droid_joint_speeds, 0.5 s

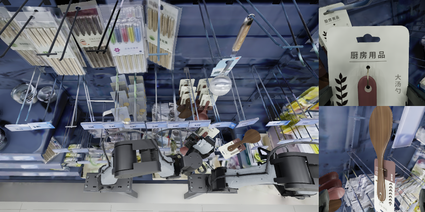R joints -94 117 49 -38 -57 -28, 122 -482 822, 84 8 -53, -51 -23 -83, 94. L joints -82 116 44 63 -49 5, 187 -198 941, 83 -54 -11, -55 -81 -21, 70. Camera -102 -6 1707, 49 1 -87, 1 -100 -1

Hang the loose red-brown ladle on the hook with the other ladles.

[0.05, 0.22, 0.08, 0.04, 0.04, 0.05, 0.04, -0.05, 0.16, 0.18, 0.07, -0.14, 0.04, 0.34]
